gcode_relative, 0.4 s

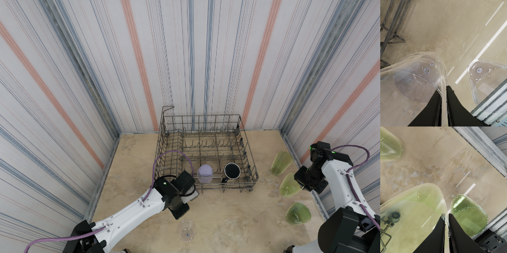R 268 -428 164, 5 -10 -99, -79 -61 2, 5. L 208 113 127, 15 -9 -99, -80 -60 -7, 6. Camera -57 44 898, 70 2 -72, -1 -100 -3

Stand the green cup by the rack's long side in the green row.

T1 G91 G1 X0.7 Y-2.0 Z-26.3 A0.0 B-0.5 C-0.6 S0.0
T2 G91 G1 X0.5 Y0.3 Z0.0 A0.0 B0.0 C0.0 S0.0
